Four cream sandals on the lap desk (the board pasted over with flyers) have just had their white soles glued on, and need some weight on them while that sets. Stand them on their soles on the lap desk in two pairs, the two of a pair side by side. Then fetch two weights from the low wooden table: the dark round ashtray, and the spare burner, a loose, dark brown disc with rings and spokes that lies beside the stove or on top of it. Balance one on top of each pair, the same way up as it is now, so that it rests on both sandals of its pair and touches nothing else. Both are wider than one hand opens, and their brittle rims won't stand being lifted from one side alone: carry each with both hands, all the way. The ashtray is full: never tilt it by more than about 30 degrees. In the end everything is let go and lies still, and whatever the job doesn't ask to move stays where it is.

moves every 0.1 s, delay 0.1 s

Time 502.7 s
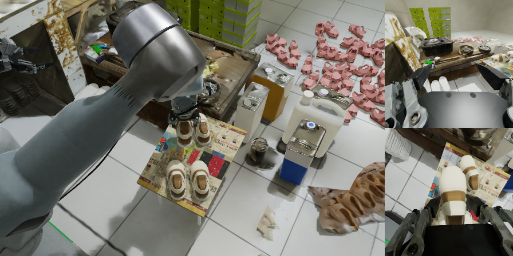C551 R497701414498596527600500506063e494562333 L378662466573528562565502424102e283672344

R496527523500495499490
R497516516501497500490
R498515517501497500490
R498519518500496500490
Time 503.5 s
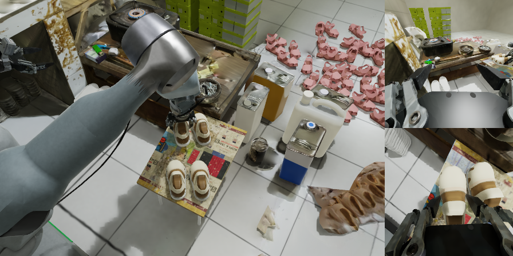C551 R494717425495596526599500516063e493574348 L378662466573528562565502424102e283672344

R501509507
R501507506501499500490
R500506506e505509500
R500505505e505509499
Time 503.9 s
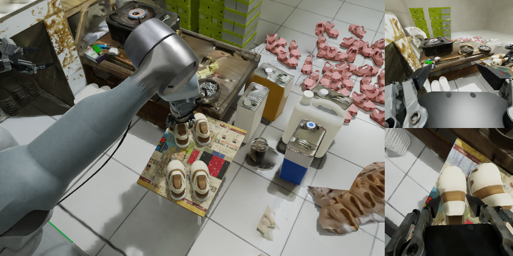C551 R493721427495596527599501517063e493577350 L378662466573528562565502424102e283672344

R502505504500499499490
R503506502
R502504502
R502501502
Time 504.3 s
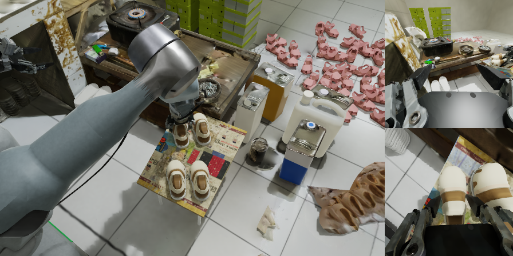C551 R493724427495596526598501518063e494580351 L378662466573528562565502424102e283672344

R503499503e504503496
R503499503e504502496
R503499502
R503499501
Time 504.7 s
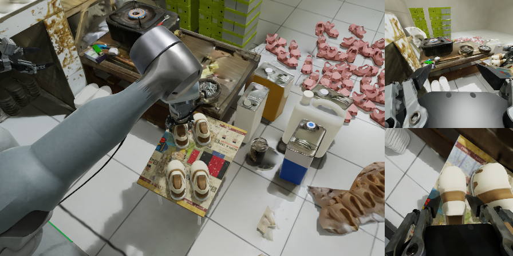C551 R493724428495596526598500518063e495581350 L378662466573528562565502424102e283672344

hold
hold
hold
hold
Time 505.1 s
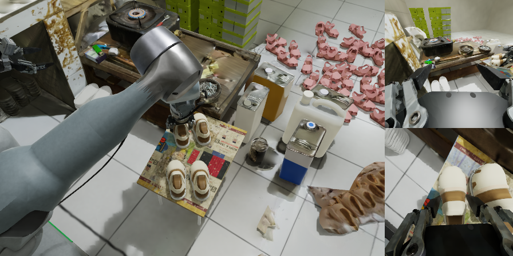C551 R493723428495596527598500518063e495581350 L378662466573528562565502424102e284672344

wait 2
R500501500500500500514 L506503500498500499500
R500500500500500500513 L512506500497500497500
R500496499500500500510 L523510499494501494500e495498513
R500492498 L529515500491501492500e494498518
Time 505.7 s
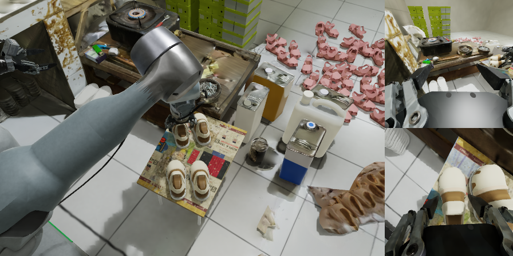C551 R494723428495596527598500518074e495580350 L383663466574527561565495424102e284674347

R499493498 L525515499493501495500
R499489497 L525514499493501495500
R499483496 L530515499491501493500e500503520
R500479497500501501500 L533516500490501492500e498501523
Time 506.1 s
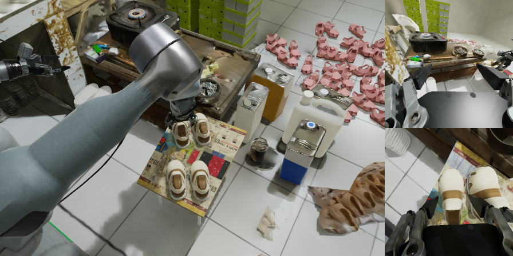C551 R494717428496596527598499518074e495577348 L395669466577527557563480425102e285675353

R499487497 L522513499494501496500
R499487498501501501500 L522512500494501495500
R500483498501502502500 L528514501492501493500e503503520
R503479499501504502500 L533517500490501492500e502501524
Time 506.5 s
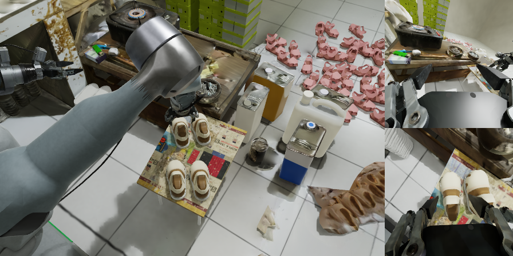C551 R495710428495596528599500516074e495573344 L406674466581526553559466427102e286677359

R501487499500503502500 L521513499494501496500
R502492501501503502500 L521512499494501496500
R505493503503506503500e497494498 L528514501492500493500e509506518
R507491505503508504500e497493498 L533517500490500492500e511506521
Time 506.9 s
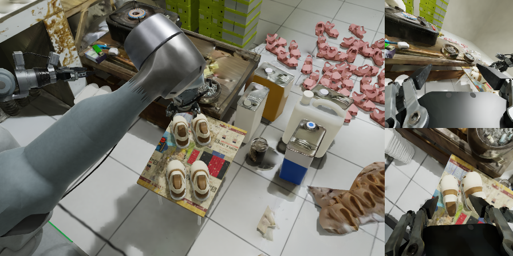C551 R497705429494595532600503509074e495570341 L416679466583524550555453431102e289679366

R505495501501504502500 L521514500493501496500
R506497503502505502500 L522512500494501495500
R508497505504508504500 L528515500492501493500
R511497507504509504500 L534518499490501492500e520511513
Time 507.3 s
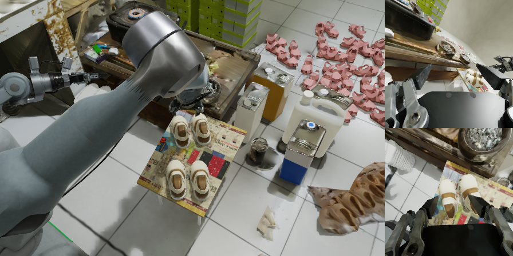C551 R500703431493593536600507500074e495569340 L427685465586522546549441436102e294682371

R506499504502506503500e499500501 L521511501494500495500e509503514
R506498505503506503500e499499501 L521512500494501497500
R508498506503508504500 L528514501492501495500
R511497506504510504500 L534516501491501494500
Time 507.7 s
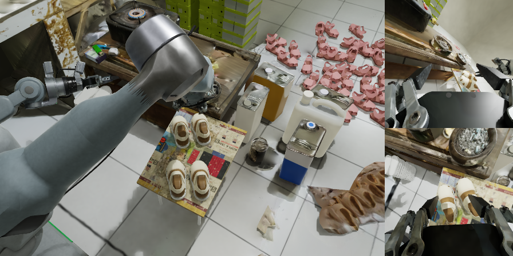C551 R503701433493591541599513489074e497570339 L437689466588520543544431442102e301686375

R507499504502506502500 L522512501494501496500
R505499504502505503500 L522507503496501500492
R507498507504508505500 L530507505495502502492e521504523
R511497507504510505500 L538504504495503501494e525503528
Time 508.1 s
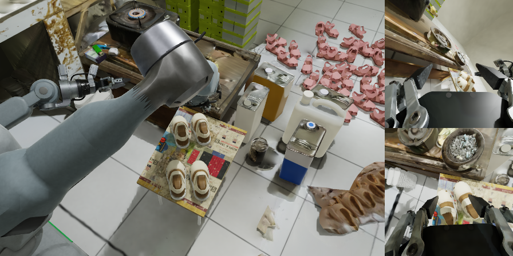C551 R506700436493588546596518480074e498571337 L448693466589521540541425448096e311689379

R506499504502506502500 L522504503497501502500
R505499505502505502500 L521502504498502505488
R507498507503508504500 L530500507499504509488e522495534
R511497508504509504500 L537494510500504509491e528491544
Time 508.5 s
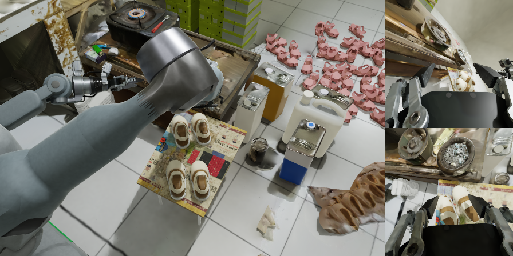C551 R510699439494586550593523470074e501573335 L459694469589530536545427449085e319689388

R507498505503506503500 L523497507500503506500
R509498506502506503494e509511492 L523499506500503507487
R513496510502508504494e510515492 L529501508499503511488e527485537
R516494513503509505495 L537493509500504510491e532479545
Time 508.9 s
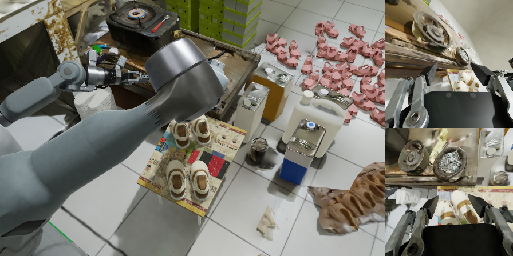C551 R514697442496584554588529462070e503576332 L471694471586541531551432448072e330686401

R510496509502506504500 L523496509501503507500
R514497510502506503487 L523500508500503508487
R519495514502508504488e508518496 L530501508499503511487e533477532
R523493516502509505492e510522495 L537494510500504510491e538469537
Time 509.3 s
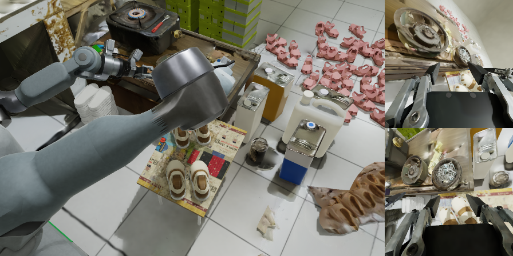C551 R520695447497582557582535454059e505580332 L482693474581552527557439446060e342678414

R515494512502507504500 L522497510501503507500
R513499513501506503489 L522502508500502507489
R513502515501506504490 L527506509499502510489e534471522
R515503515501506503493e506524503 L532501507499503509492e535464525
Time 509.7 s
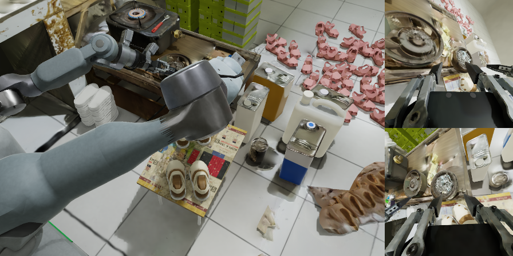C551 R527694452498581559574541447049e507587332 L493693477576561523561445443050e354669423

R511502510501504502500e507523497 L518501510501502506500
R505504508501503502495 L513507507500501505495
R503506507 L513511504500501504495
R501507507500501502500e502516503 L514508503500501503500e511479512
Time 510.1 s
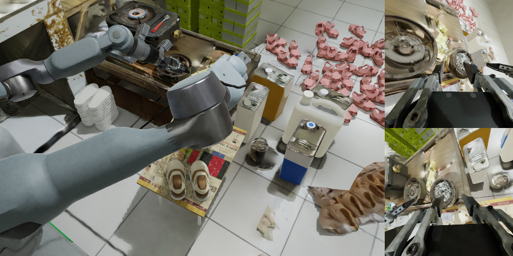C551 R531695456500580560571542444044e508593333 L501694480572566522564450441044e363660429

R501506506e503518500 L509508503e506477514
R502505505501502501500 L505505507501500503500
R502504503 L504505504
R499505502 L505505501
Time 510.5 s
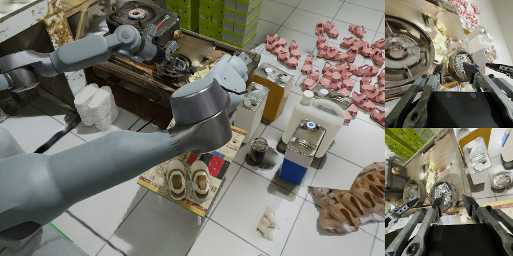C551 R532696458500580560570543443044e509598333 L504696481570568521565452441044e367653432

R498506503 L504506500e500485509
R497507504e502514500 L503507500e499481511
R497506503e502515499 L501506504
R498505501 L500505503
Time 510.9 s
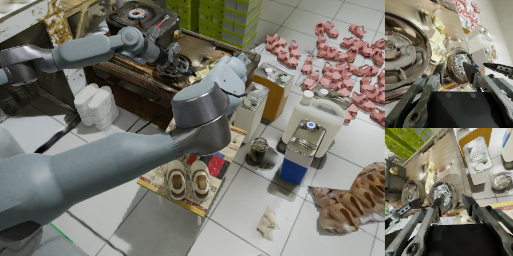C551 R531698459500580560570544443044e509600334 L506699480570569521565452441044e367650434

R499502500 L500502502
hold
R498501500
R498502500
R498501500
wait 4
R499503501 L501503499
R499506502 L502505499
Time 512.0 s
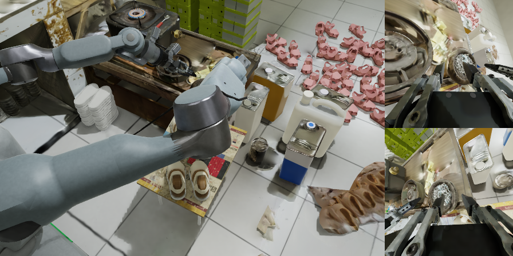C551 R531699459499580560570544443044e509602334 L506699481570568521565452441044e368649435

R499508503 L503507499e502490504
R500507503 L502508500500500501500e502487506
R500506503 L499507503
R500506503e500511500 L499506503
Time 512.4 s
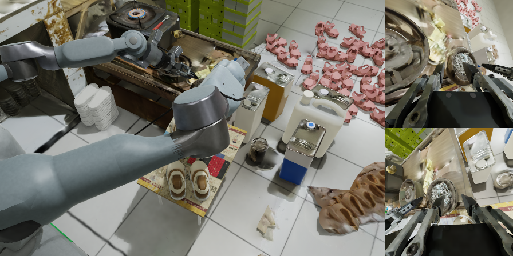C551 R531702460499580560570544443044e509604335 L507702480570569521565452441044e369646435

R500506502e501512500 L500508501
R499507501 L502508499e502492503
R502506501 L501509499e501491504
R501506502 L499507501
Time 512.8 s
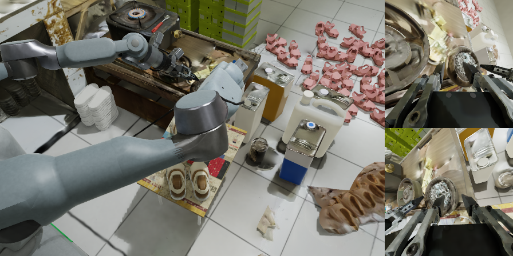C551 R530705460499580560570543443044e509607335 L508704480570569521565452441044e370645436

R500506503 L499507502
R499507502 L500508500
R500506502 L501508499
R500506502 L501509498e502494502
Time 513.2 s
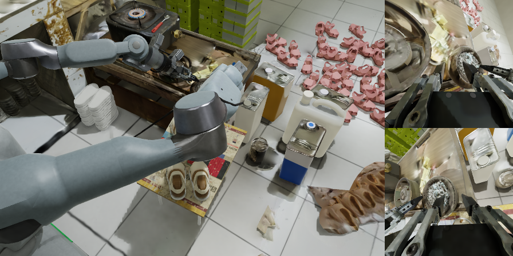C551 R530708461499580560570544443044e508608337 L509706480569569521565452441044e370644436

R500507502 L501509499e502493502
R500507502 L499508502
R500507502e499509501 L500507501
R501504501500500500460e500508500 L500504500500500500460
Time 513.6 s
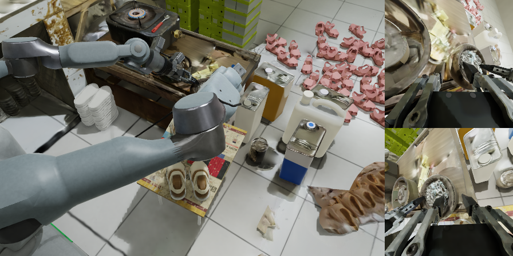C551 R530710462499580561570544443044e508610337 L509709480569569521565452441044e371643436

R500503499499500501460 L500503499500500500460
R500500500500500500468 L500500500500500500469
R500500500500500500470 L500500500500500500475
R500501500500500500470 L500500500500500500475
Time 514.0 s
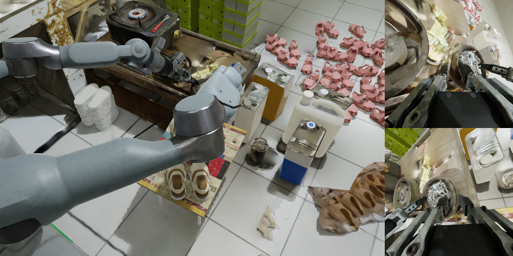C551 R529709463499579561569545443030e508610337 L510709480570568521564452441026e371643436

R500501499500500500470 L500501500500500500475
hold
R500498500 L499498500
R500495500 L499495500
R499490496 L499489496
R497484493500500500475 L500483491500501500478
R494482482501502501481 L501480479501503499480
R492482474502503501481 L500479471501503499480
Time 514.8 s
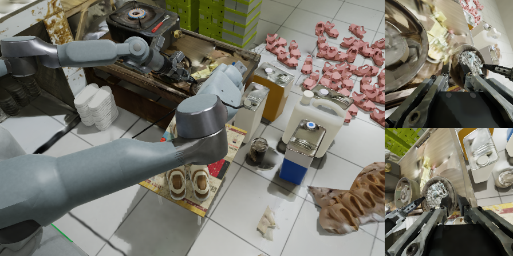C551 R529705458500580560569544442021e510608331 L509705477569569521565453440021e369642437

R490488468502503501481 L499485465500504499480e487495506
R490491468502503501490e511500456 L499488464501504499490e488496505
R490493470502502501490e509504459 L498490467501504500490
R490492471502502501490 L498490466501504500490
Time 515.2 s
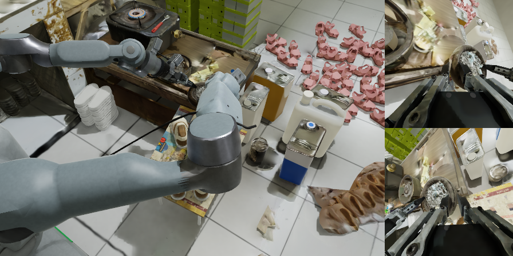C551 R527701444503579562566545440021e515605315 L507701464570569519562454436021e364641439

R489493468502503501490 L497491465501504500490
R490493469502502501490 L498491465501504499490
R490494469502502501490 L498492465501504499490
R490493468502503501490e499506460 L498491464501504500490
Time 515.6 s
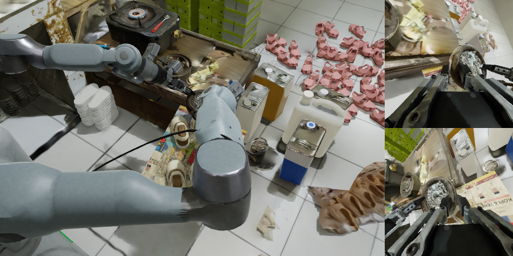C551 R525699431505577563562547438021e516606300 L506698451571569517559456432021e362642439

R490493470502503501490e498507461 L498491466500504500490
R489493471502502501490 L497492466500504500490
R490493469502502500490 L497492465501503499490e497510497
R490493470502502500490 L498492466501503499490e498511496
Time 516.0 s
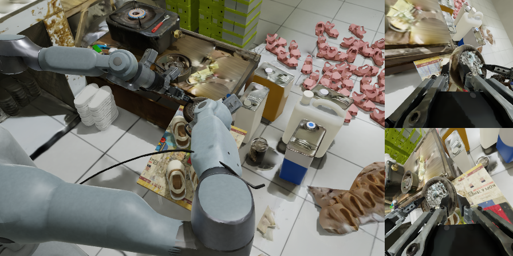C551 R522697417507576564559548436021e514607284 L504696439571569515556458429021e361643439

R489494469502503501490 L497493465500504500490
R490494469502503501490 L497492465501504500490
R491495471502502501490 L498494467501504499490
R491497470502503501490e486506464 L498496465501504499490
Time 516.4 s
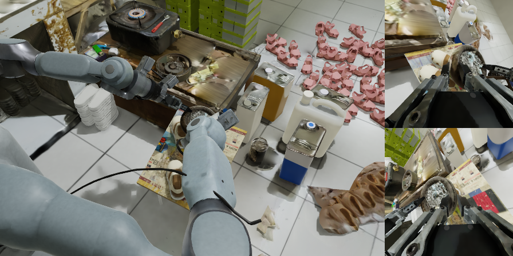C551 R520696403510575565556550434021e510608269 L503695426571569513553459426021e361646438

R490498468502503501490 L497497464501504500490
R490499470502503501490 L498498465501504500490e504511494
R491499471503503500490 L498498466501504500490e505512493
R490500469503503501490 L497498464500504500490
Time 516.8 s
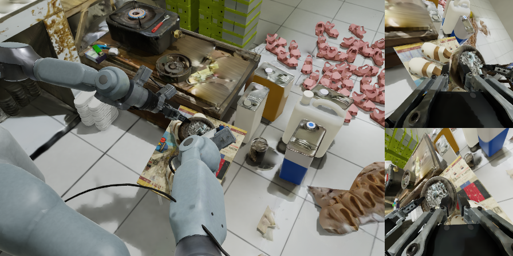C551 R517697390513574566553551432021e503609255 L502694413571569511549461422021e363648436

R490500470502503501490 L497498466500504500490
R490500470502503501490 L497499465501504500490
R490500469503503501490 L497499464501504500490
R490500471502503501490 L497499465501504500490
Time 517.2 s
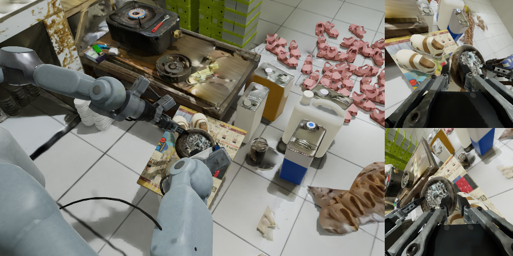C551 R515698376516573567549553431021e493608242 L500695400571570508546463419021e366651434

R490500471502503501490 L496499466501504500490
R490499469503503501490 L496499464501504500490e508511491
R490500471502503501490e474485479 L497500465501504500490e508511490
R491504476502502501490e482483487 L497504470500504500490
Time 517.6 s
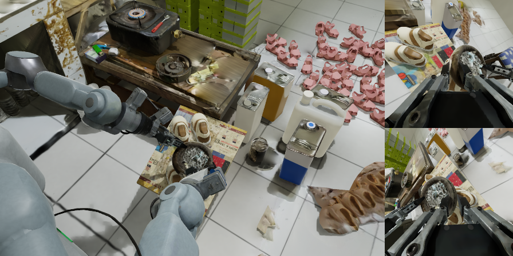C551 R512699362519572567544555429021e483606232 L499695387571570506542465416021e369653431

R493505481502502500490 L497505475500503500490
R493506483 L497506478
R495503490 L499503484500502499490
R496505496 L499505489
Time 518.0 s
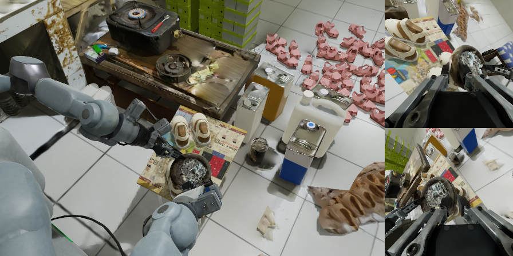C551 R511702355520571567543555429021e478601228 L498698380571570505540466415021e371656429

R497506498502500501490 L499507492
R496507498 L499508492
R498506499 L500506493
R498504500 L501505494
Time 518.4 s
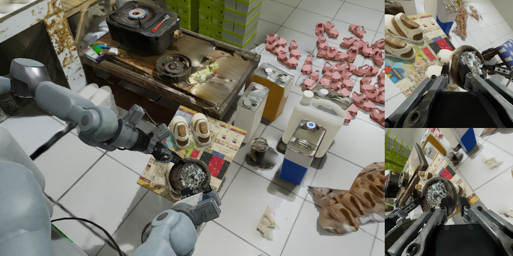C551 R510705353520571568543556429021e477601228 L497701378571570505539466414021e371657428

R498504502 L501505495
R498505503 L501505497
R498504503 L500504497
R498502503 L500503496
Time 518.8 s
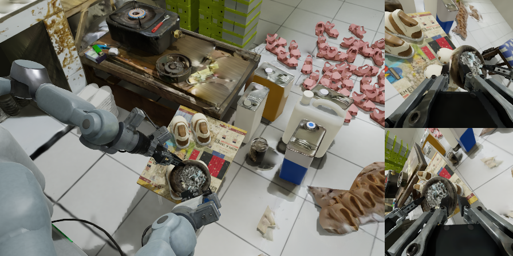C551 R510707353521570568543556429021e478601229 L498703378572569505539466414021e371658428

R497501503 L499502496
R497500503 L499502496
R497500503 L499502496
R497501503 L499502496
R497501503 L499502496
R497500503 L499502496
R497500503 L499502496
R497500503500500500523 L499502496499501501522
R497501503500500500523 L499502496499501501522
R497500503501500501519 L499501497499501500519
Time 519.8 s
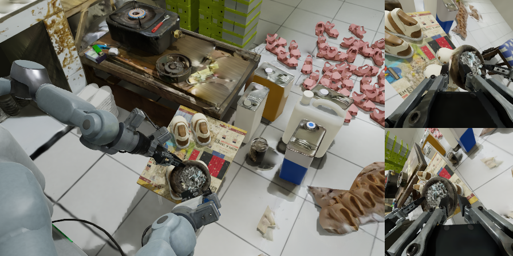C551 R510707354521570568543556429037e479601229 L498703377572570504538465414037e371658427

R500500500500500501506 L499501500500500500506
hold
hold
hold
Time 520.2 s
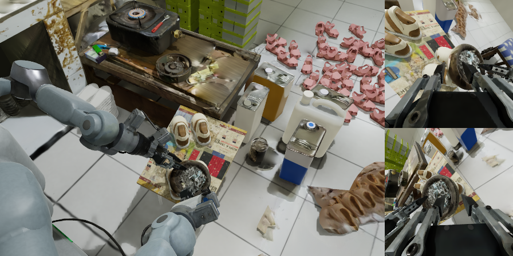C551 R509707353520570568543557429042e479601229 L498703376572570504538465414042e371658427

R501496498 L499495501
R501492496 L498490501
R501482494 L497479504
R501475492 L496472507
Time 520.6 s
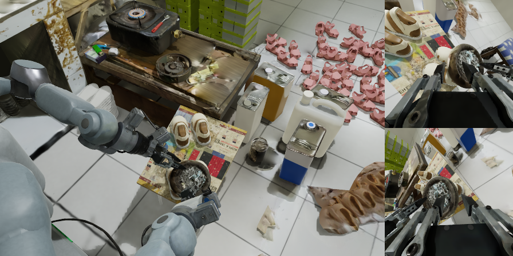C551 R510704352520571568542556429042e476601228 L496700376571570504539465415042e371657429

R501474503501500499500 L495471518501498499500
R500476514500499498500 L494474527501497500500
R496483526500497498500 L494484534501496500500
R495490534500497498500e529505518 L496491537501495499500
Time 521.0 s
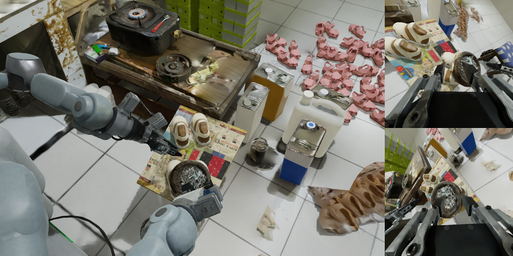C551 R511695355521571568544555429042e475601227 L494691386571570507542466416042e367653432

R494494536499498498500e533505522 L495497536501495500500
R494496535499497498500 L496497536501496500500
R493496537500497498500 L496498537501496500500e484500504
R496495537499498498500 L496499539501495500500e485502503
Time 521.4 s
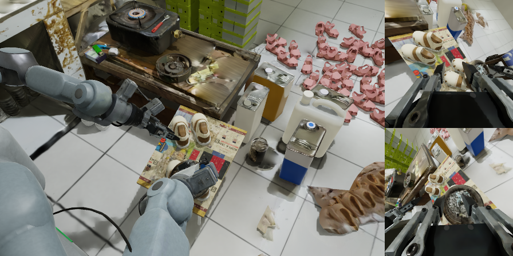C551 R509693370521571568547553430042e487604236 L492691401570570512547468418042e361651435

R497496525 L498499525500496500500
R498496525500498498500 L497499526500496500500
R498498530499498498500 L496499531500496500500
R495496537500498498500 L495499540501495500500
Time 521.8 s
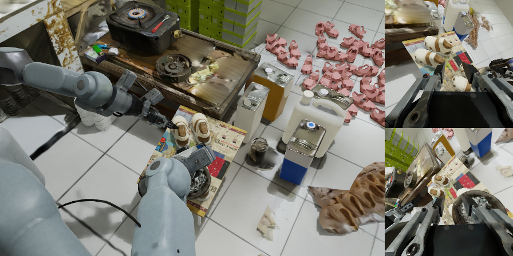C551 R507693382521571567550551430042e497607246 L490691412569571516552468420042e357651436

R499497525 L498498527501496500500
R498498524499498498500 L497499526501496500500
R498497530499498498500 L496499531500496500500
R496495538500498498500 L494499540501495500500
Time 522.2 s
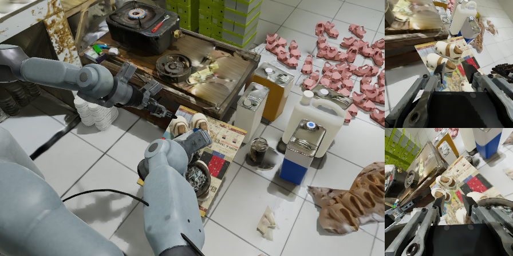C551 R506691394521571567553549431042e505610258 L488691424567571521556469423042e353650438

R499497524 L497498528501497500500e492502500
R498497525499498499500 L495498526501497500500e492502500
R498498531499498498500 L493499531500496500500
R497496538500498497500e512514536 L491499538500496500500
